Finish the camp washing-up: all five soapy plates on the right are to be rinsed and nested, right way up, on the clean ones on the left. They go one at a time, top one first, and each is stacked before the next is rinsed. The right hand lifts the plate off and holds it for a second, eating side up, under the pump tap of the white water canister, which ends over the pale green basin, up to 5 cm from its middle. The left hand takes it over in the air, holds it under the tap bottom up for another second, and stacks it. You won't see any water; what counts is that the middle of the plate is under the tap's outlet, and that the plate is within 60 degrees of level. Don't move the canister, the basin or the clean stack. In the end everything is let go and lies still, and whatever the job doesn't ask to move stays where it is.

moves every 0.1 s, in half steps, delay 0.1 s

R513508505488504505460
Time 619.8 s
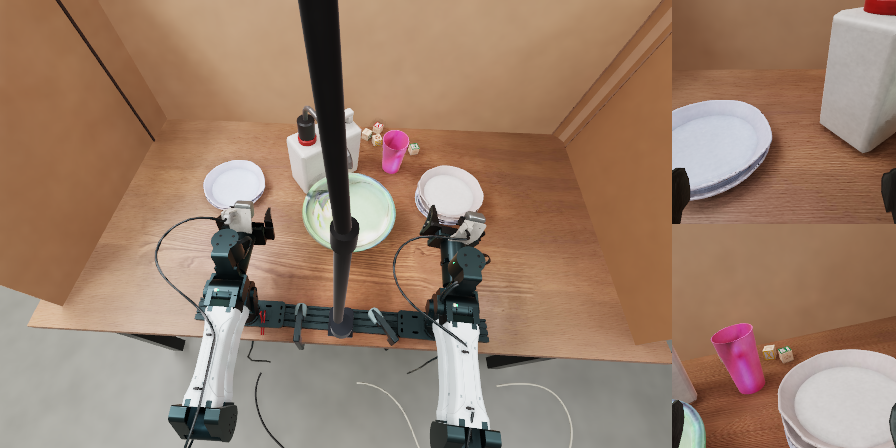C561 R571665351512500599597521488094 L441675361507518598600500493094

R527516507477508512460
R550524513459516528460
R560508518456520541462
R571504525454522559474
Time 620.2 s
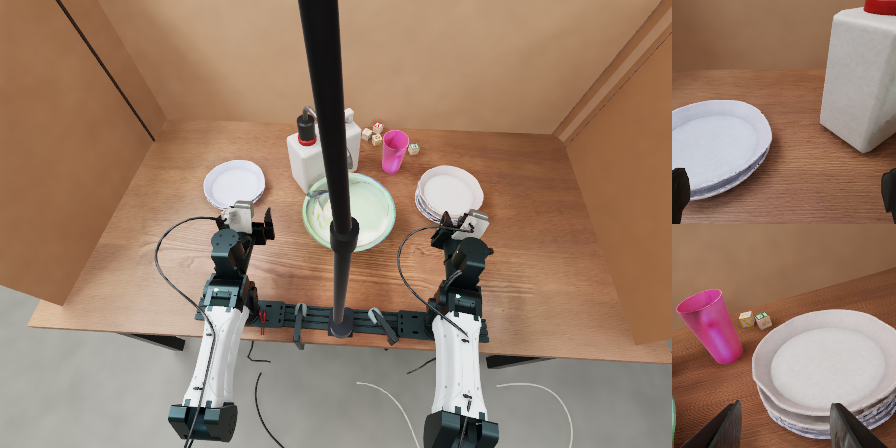C561 R577674352519522596594525476033 L441675361507518598600500493094

R575510531453524571492
R574512535460526584500
R570506541471526589500
R567500546481526590500
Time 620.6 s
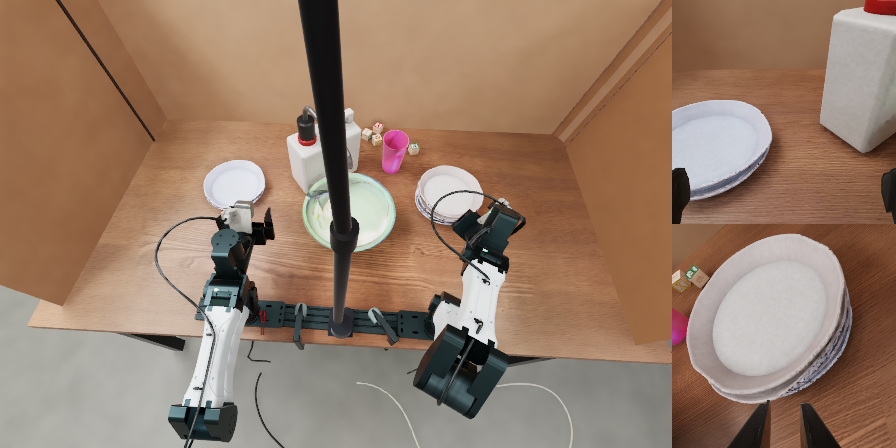C561 R591682354518561577572545447016 L441675361507518598600500493094

R565496548489526588500
R555490547498522579500
R551484545503520568500
R538482538506516556500
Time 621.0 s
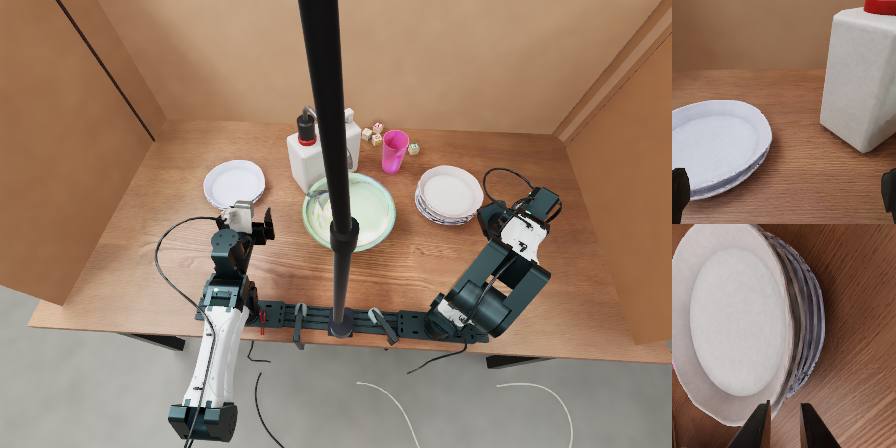C561 R602688358496576564536561430016 L441675361507518598600500493094

R533480533507514546500
R523478526509510527500
R516478520509506513500
R510478515509502505500
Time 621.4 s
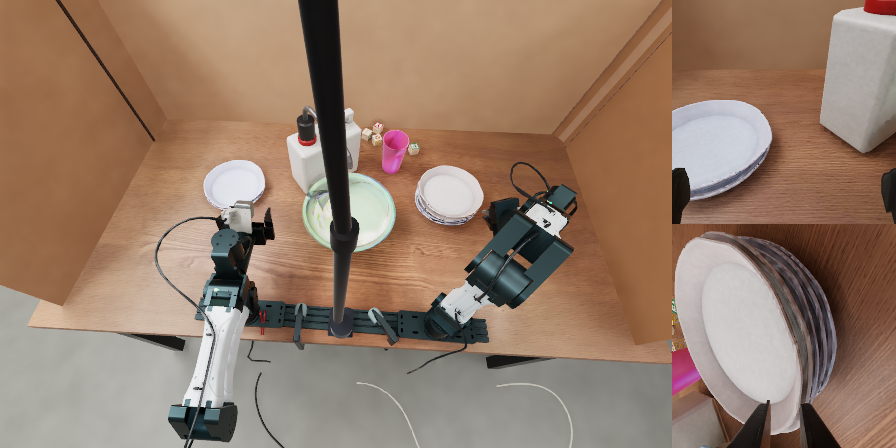C561 R605689361484575564517566427016 L441675361507518598600500493094

R513480513506502501500
R513480513506502501500
R515482511506502501500
R511486507
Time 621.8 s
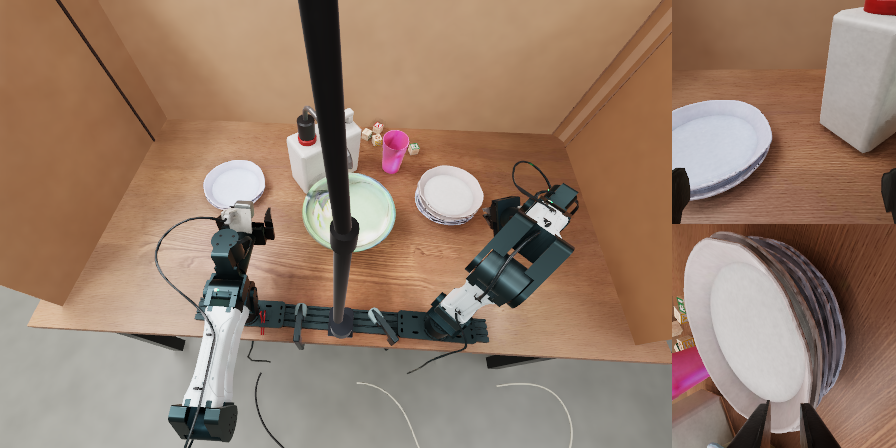C561 R606687362483573566516568428016 L441675361507518598600500493094

R504494504
R502496502
hold
hold
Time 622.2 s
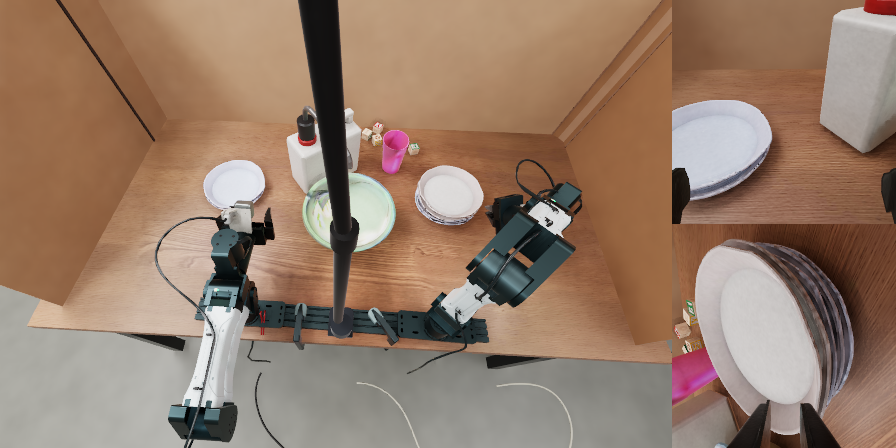C561 R607686363483572567515569429016 L441675361507518598600500493094

hold
hold
R504518502
R506534501
R510552501500502500500
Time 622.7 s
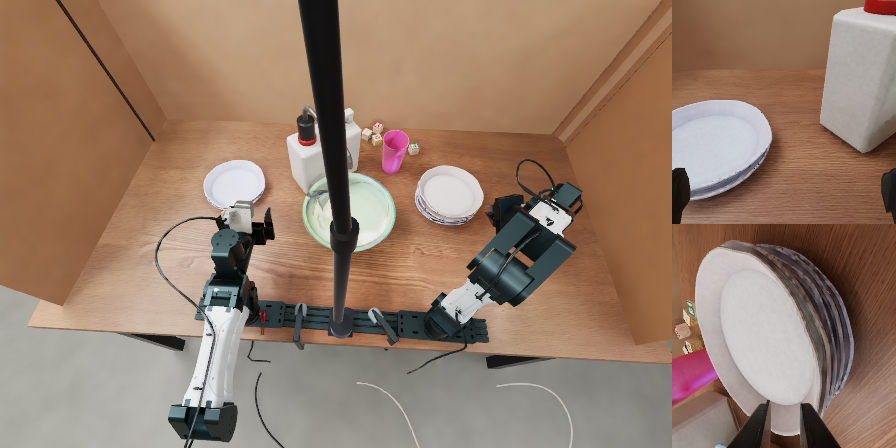C561 R608687364483572567515569430016 L441675361507518598600500493094

R504566496
R495572490494504505500
R489566487494504505500
R487550487494502505500
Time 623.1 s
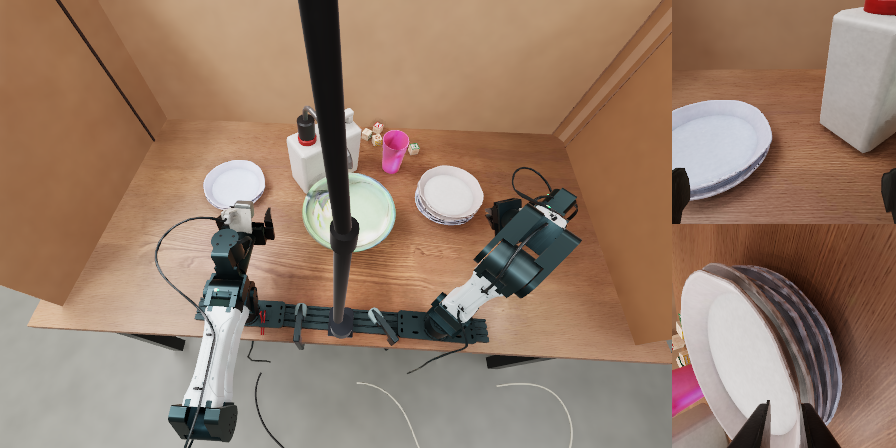C561 R610694365485571569515571431016 L441675361507518598600500493094

R487540487494502505500
R489530489494502503500
R489524489
R487522489
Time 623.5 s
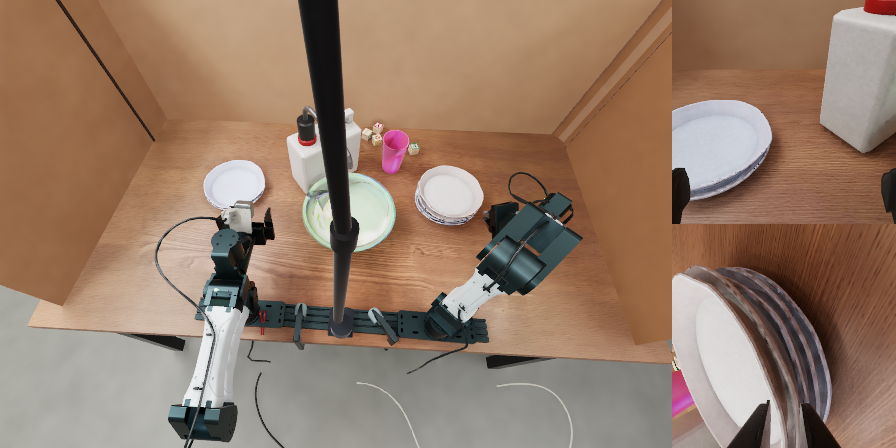C561 R610697365485571569514570430016 L441675361507518598600500493094

R489522489
R487522489
R487522489
R491518491
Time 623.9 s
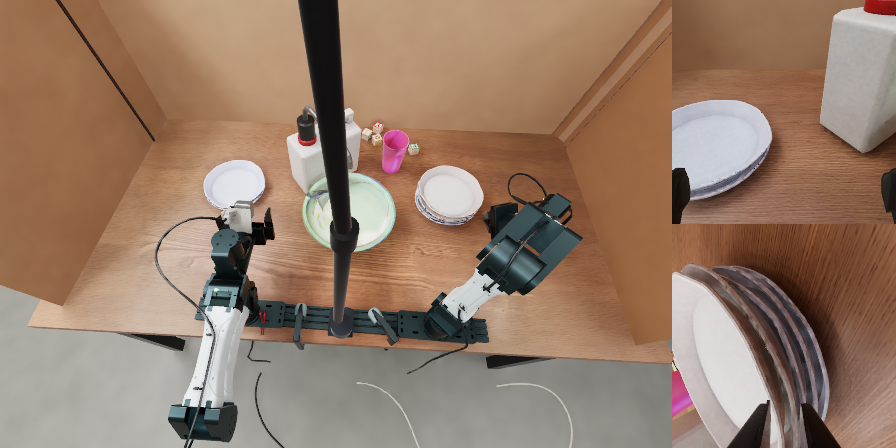C561 R610698364485571568513570430016 L441675361507518598600500493094

R495510494
R498504498
hold
hold
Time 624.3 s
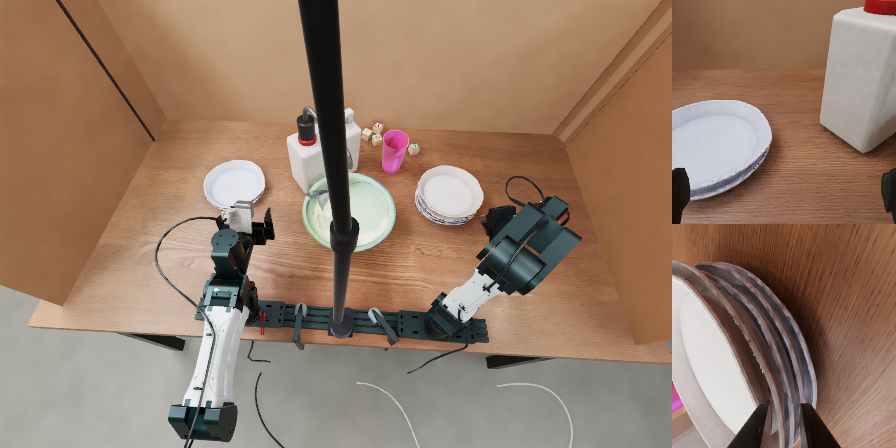C561 R609700363485572567512569429016 L441675361507518598600500493094

hold
R489500507500494500500
R477500512500490500500
R468500517500488500500
R466500520500486500500
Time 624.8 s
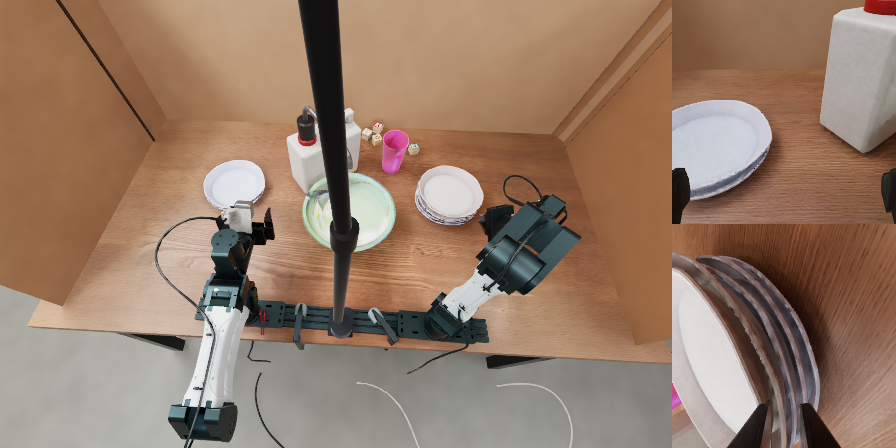C561 R607700364483573567514569429016 L441675361507518598600500493094

R466500518500488500500
R469500515500488500500
R471500513500490500500
R473500513500490500500
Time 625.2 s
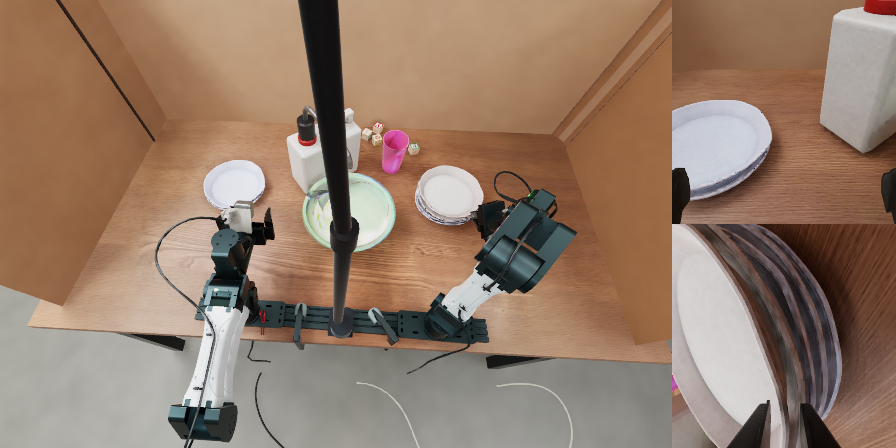C561 R602700367479573565519569430016 L441675361507518598600500493094

R477500510500492500500
R481500508500492500500
R488502505
R490504503
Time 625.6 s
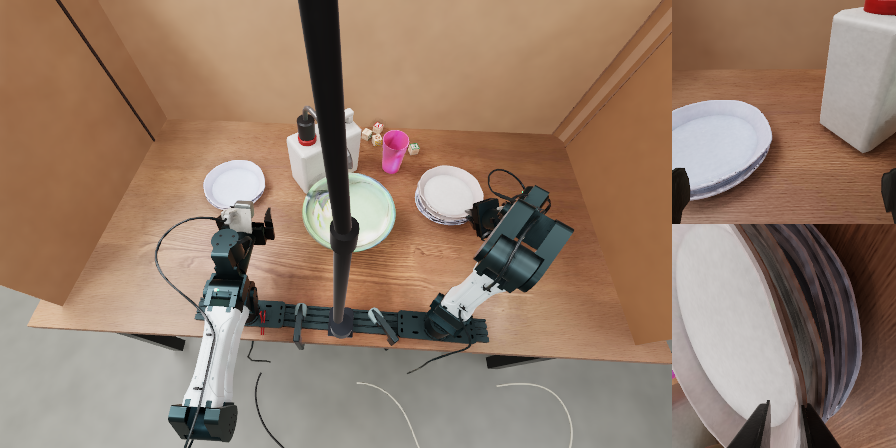C561 R598700369476573564522568430016 L441675361507518598600500493094

R494506503
R494508501498498502500
R496506500
R496506500
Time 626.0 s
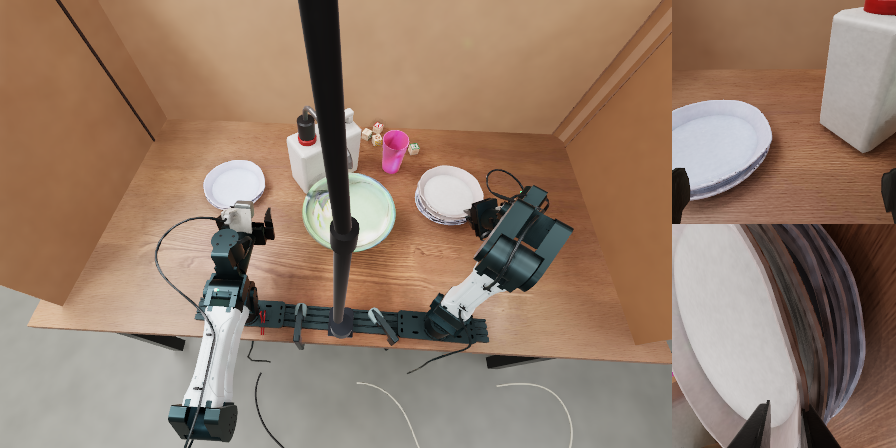C561 R598701369476573564522568431016 L441675361507518598600500493094

R496504500
R496504500
R496502500498498502484
R496502500498498502484
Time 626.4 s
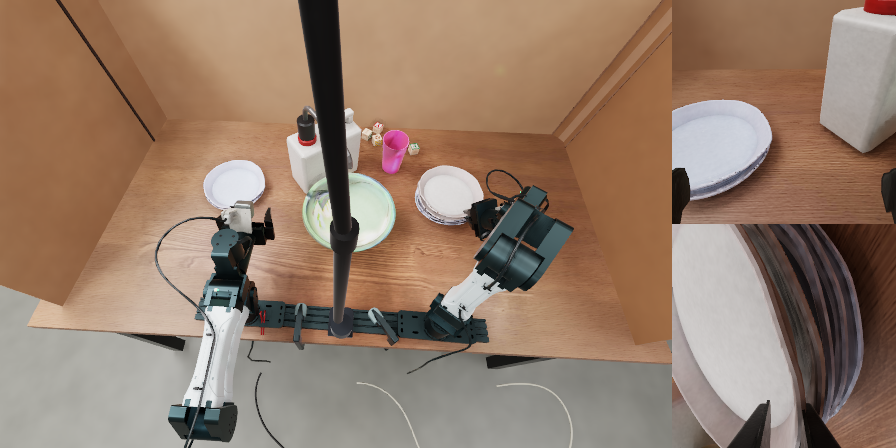C561 R598701369475573564522568430010 L441675361507518598600500493094

hold
hold
hold
hold
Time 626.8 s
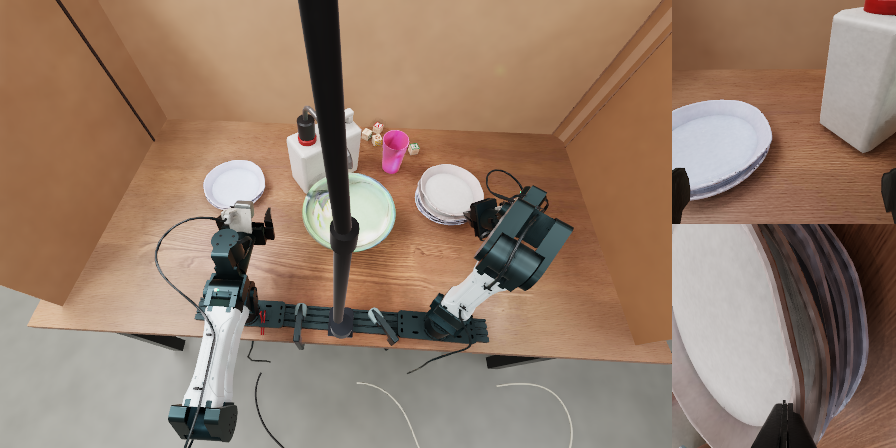C561 R597701369474572564522569431003 L441675361507518598600500493094

hold
hold
hold
hold
hold
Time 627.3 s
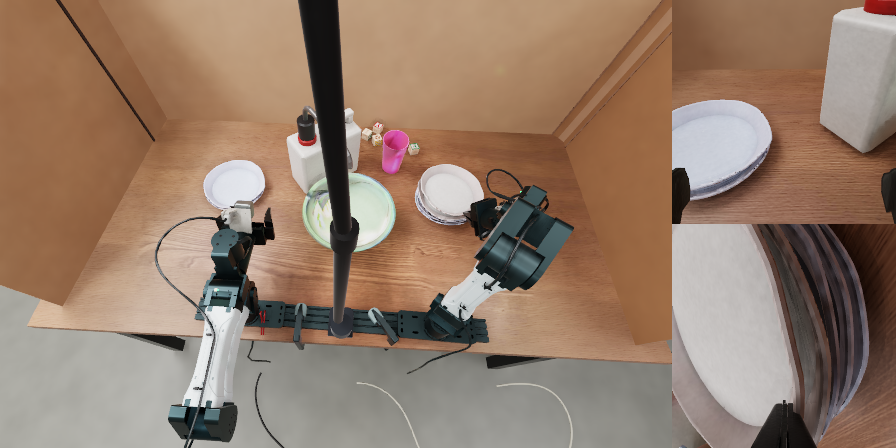C561 R597701369474572564522569431003 L441675361507518598600500493094

R500494500
R500488498
R502476496
R504464496
R504450496 L514496497495504488471
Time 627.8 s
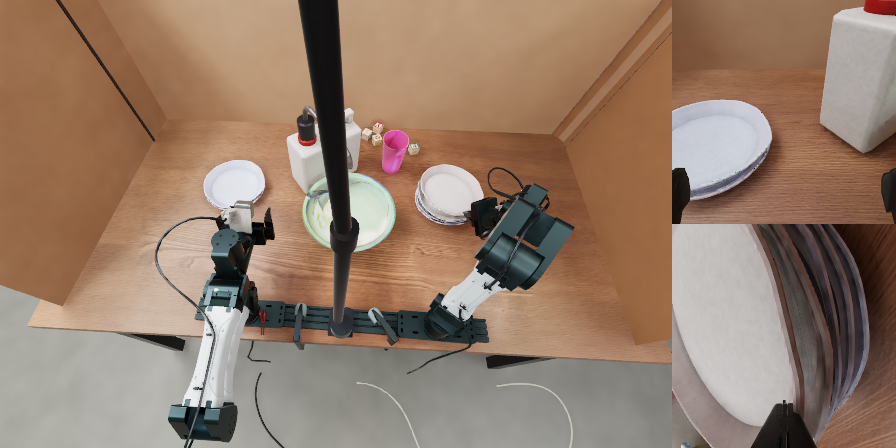C561 R597700369473573562521568429003 L441675361507518598600500493094

R506436499508500495498 L527490493489508475471
R494416503509498491498 L545478489482514460486
R481400508513494487498 L555458486481514448500
R442396508518486480498 L561448486478514442500
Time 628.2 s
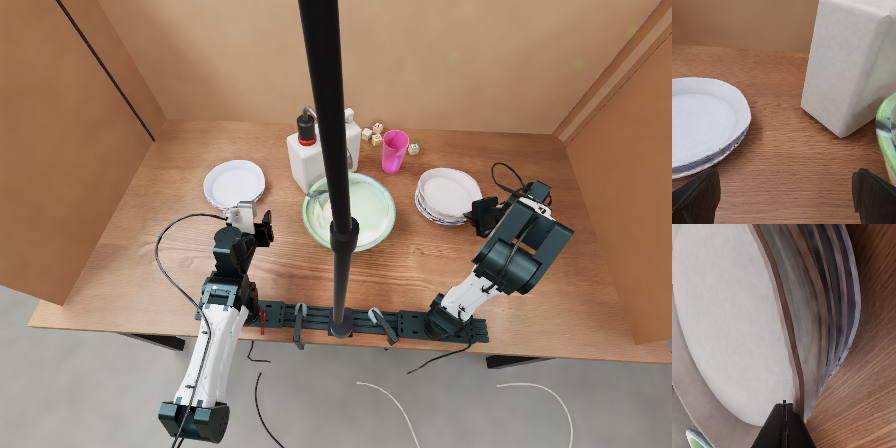C561 R594695365470577557519563425002 L446677360514527595599488489065

R404402506522480476498 L565452483474514438500
R377420494522476480498 L564454481468510439500
R367446477517476484498 L566454481466510439500
R368462471517476488498 L566452481462506440500
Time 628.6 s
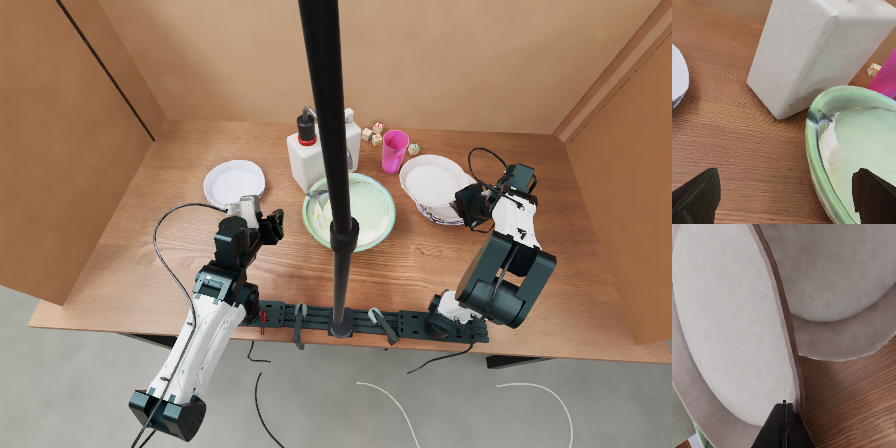C561 R577682366471575559538566435002 L456674357531537588590459485065

R372464471519474490498 L564452481460504442500
R377464472523474492498 L566452479456502444500
R377462476527474493498 L566452479454500446500
R381466476528474497498 L570454479451498449500
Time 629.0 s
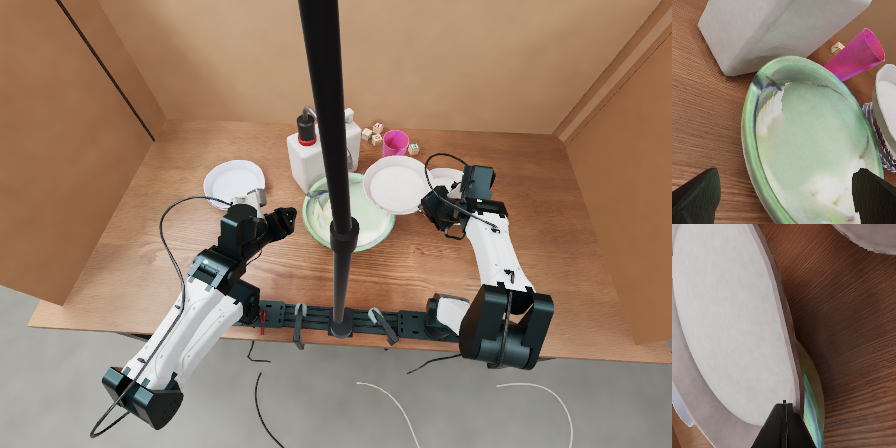C561 R553678361464573558555567450002 L466670353545547576576435495065

R387468475528476501498 L572456481449496449500
R403472478524480504498 L568470493458494458500
R417476478521484504498 L563484506467492467500
R438478484519492506498 L550494519480494478500
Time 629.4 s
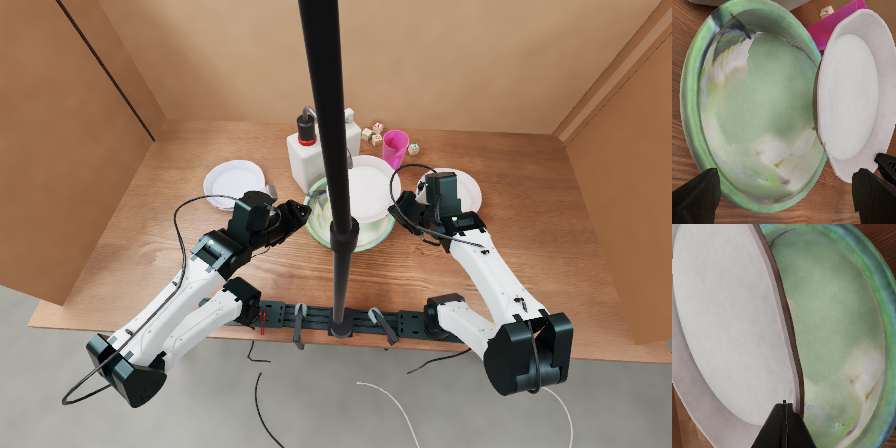C561 R532674357453566558564571471003 L477668350556555562561422514065

R453478489517496506498 L541496528490494485500
R479482494513500507498 L533498529497496490500
R496482500509504507498 L531504525499498494500
R502484504509504505498 L522510522500498498493
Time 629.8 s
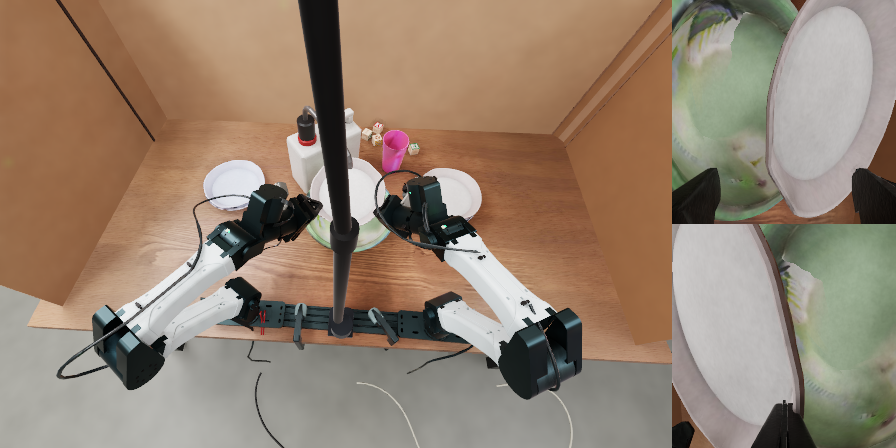C561 R524674354449564558565572477003 L484670354559554560555419520065

R502482502509504505498 L518514520500498500493
R500482502509502505498 L512516515498498500479
R500482502509502507498 L507516509498498502482
R500486502507500505498 L502512504498498502491
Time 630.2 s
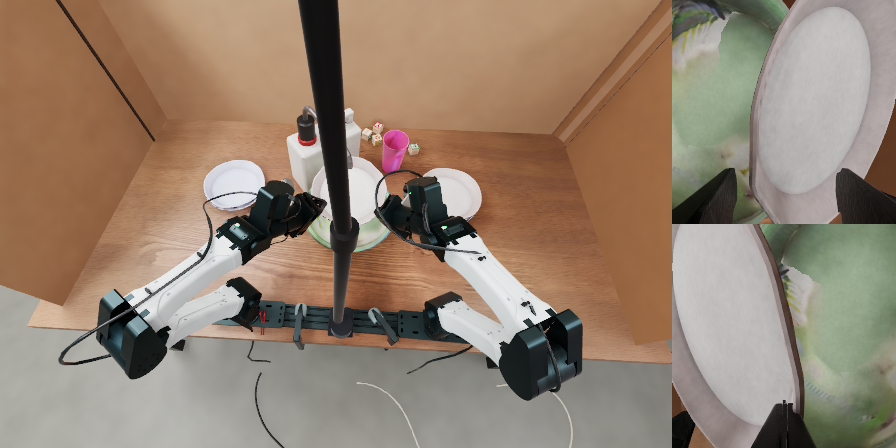C561 R524673355450563559564573477003 L487671357560554560554418520046

R500492500 L500508502
L500506502
L500506502
L500506502
L498506502
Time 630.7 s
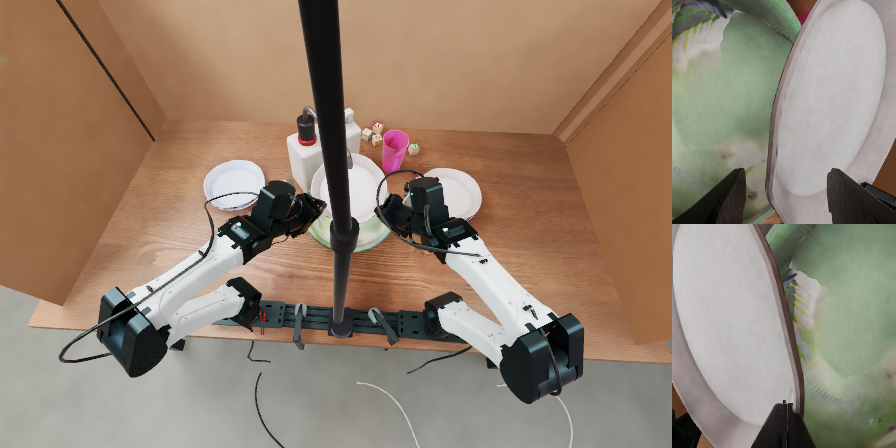C561 R524672355449561561563574479003 L488671357559554560554418520041

L498504502
hold
hold
hold
hold
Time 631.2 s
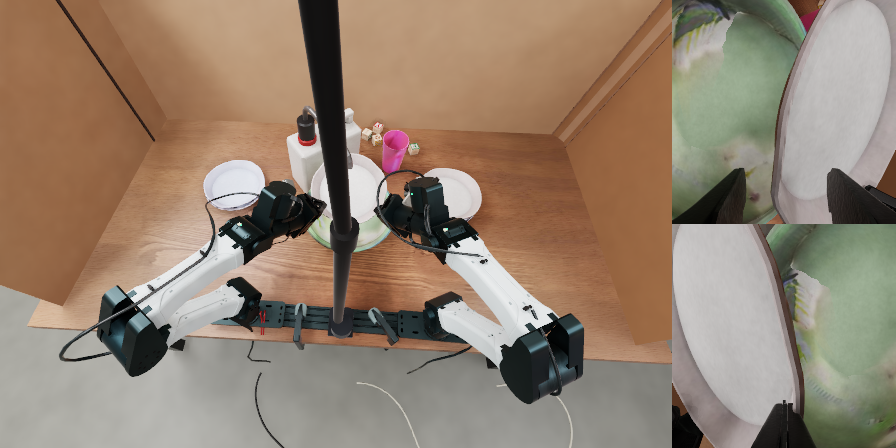C561 R524672355449561561563574479003 L487672358559554560554419521041

hold
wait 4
L500500500500500500460
L500500500500500500460
L500500500500500500484
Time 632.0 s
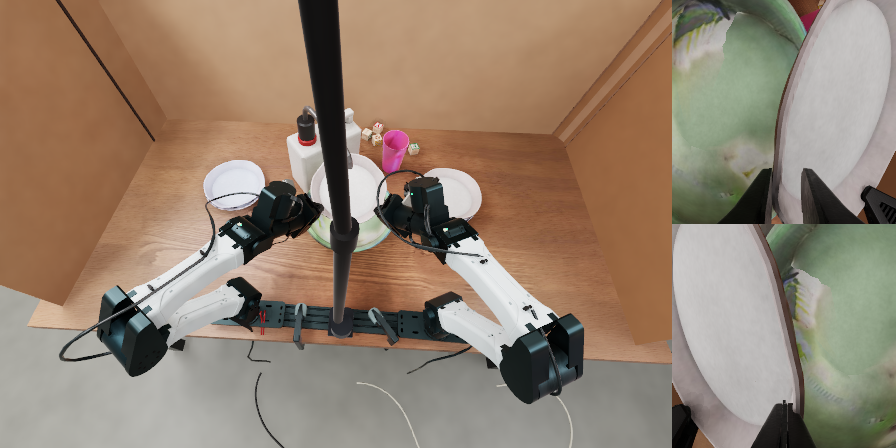C561 R524671355449561561563575479003 L487672358559555560555419520010

hold
hold
hold
R500500500500500500514
R500500500500500500514
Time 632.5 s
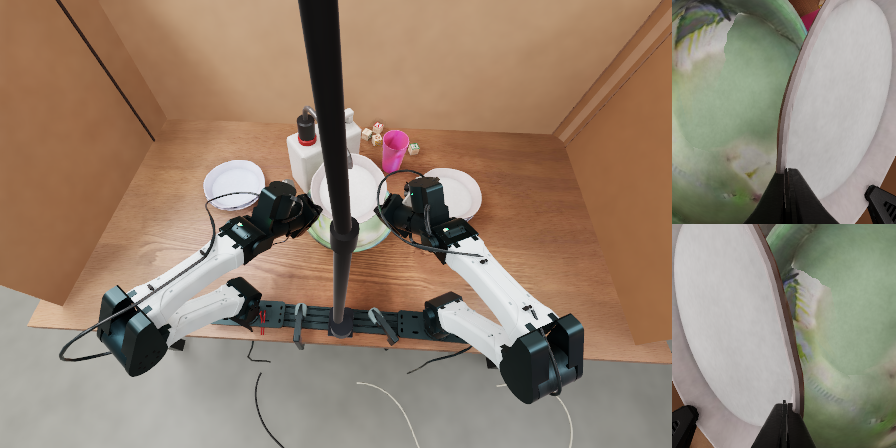C561 R524671355449560561563575479004 L487672357559555560556419520003

R500504496500500500510 L500496502
R500504498 L500496502
R502504498 L500494500
L500494500
